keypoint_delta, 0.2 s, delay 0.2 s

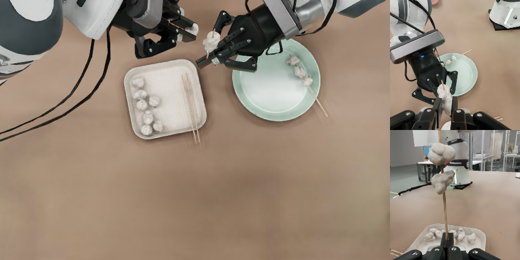R 55 760 273, -86 21 -46, -47 0 88, 3. L 18 606 267, 70 72 -2, -6 3 -100, 15. Camera 858, 5 98 19, 100 -5 0

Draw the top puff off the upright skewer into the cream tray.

R498501501497500504502500496 L466624490477517498480518477
